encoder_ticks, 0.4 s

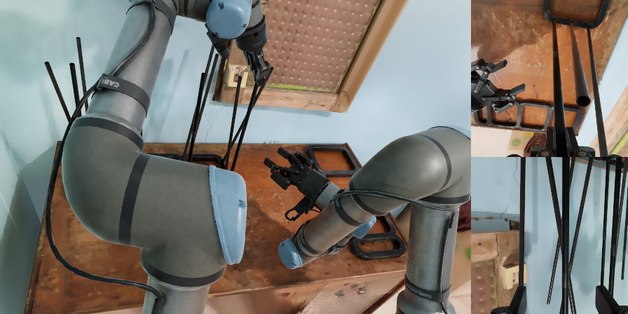R joints -73 -122 -137 81 109 180, 535 -189 257, 80 61 0, -61 80 0, 66. L joints -105 -116 -46 -97 66 243, 616 -112 460, 7 -42 -91, 99 17 0, 12. Camera -110 198 920, 67 -28 -69, -20 -96 20
1220,656,485,2970,3291,4098,66,848,726,1525,947,2796,4807,12

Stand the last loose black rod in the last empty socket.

1224,663,471,2978,3276,4104,66,847,727,1525,948,2796,4807,0
